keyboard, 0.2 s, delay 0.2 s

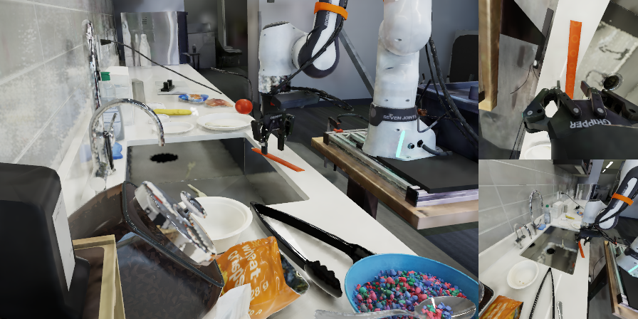R 98 355 1036, 1 100 1, -84 2 -54, 56. Camera 553, 0 35 94, 100 0 0

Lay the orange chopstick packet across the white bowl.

> f1
